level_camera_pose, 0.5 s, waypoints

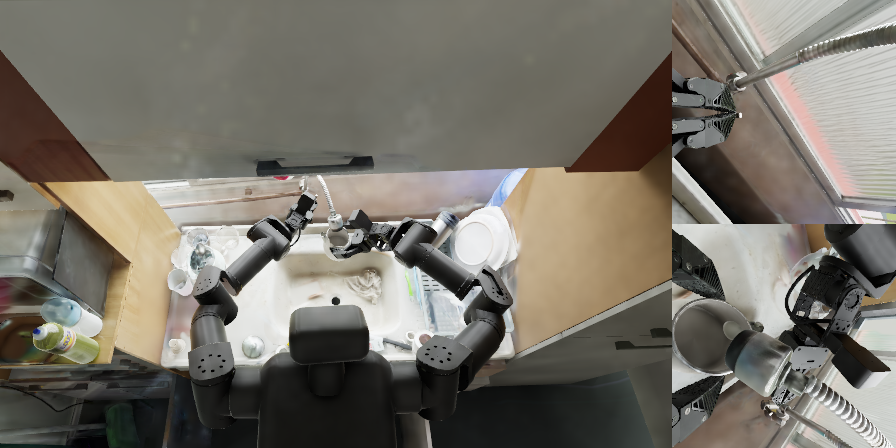R 7 1248 632, -72 62 31, 39 -1 92, 86. L -74 1295 821, 27 50 82, 85 27 -45, 0. Camera 1561, 1 88 48, 100 -1 0
R502812408428562531539499592086 L482824455527550582585527455000

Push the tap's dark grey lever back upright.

R501813402427562529537499593044 L475817441527551582585527455000
